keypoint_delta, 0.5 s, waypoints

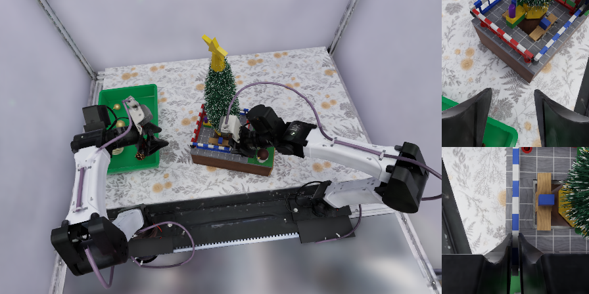R 24 727 363, -75 64 18, 18 -6 98, 7. L -204 675 390, 80 38 46, 50 -1 -87, 53. Camera 881, -2 89 46, 100 2 0

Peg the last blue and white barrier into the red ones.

R500503501502502508500503494 L500500500502500496498500503
